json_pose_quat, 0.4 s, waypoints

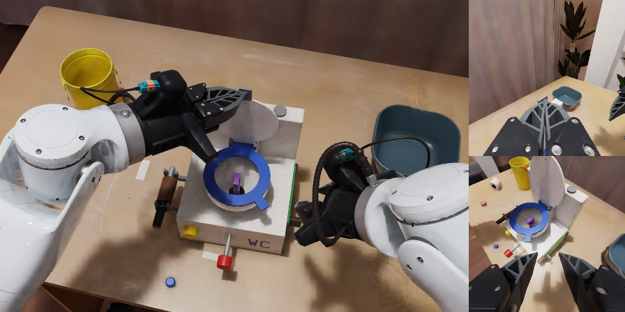R 404 -94 191, 41 46 -79, 75 -66 0, 34. L 495 37 265, 70 -67 -25, -69 -72 0, 0. Camera 93 -59 809, 49 12 -86, 24 -97 0
{"right": {"position": [0.404, -0.094, 0.191], "rotation": [0.132, -0.862, -0.390, -0.295], "gripper": 0.034}, "left": {"position": [0.495, 0.037, 0.265], "rotation": [0.227, 0.733, -0.295, 0.570], "gripper": 0.000}}

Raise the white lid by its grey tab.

{"left": {"position": [0.466, 0.072, 0.267], "rotation": [0.260, 0.715, -0.330, 0.558], "gripper": 0.020}}
